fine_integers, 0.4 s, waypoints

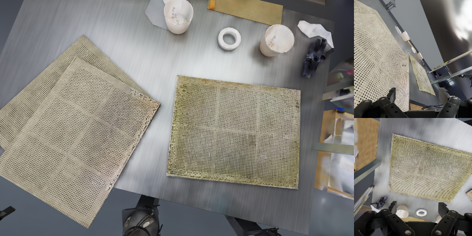R 372 -228 423, 47 13 -87, -29 96 -2, 88. L 60 702 177, 68 -69 -23, -20 -48 85, 87. Camera 435 231 686, 12 -2 -99, 20 -98 4
37235,-22779,42262,-3891,26026,776,8760,6012,70249,17684,18786,2609,8968,8725

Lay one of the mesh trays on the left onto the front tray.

37236,-22780,42263,-3891,26025,775,8760,66,74994,3366,13575,9565,9786,8725
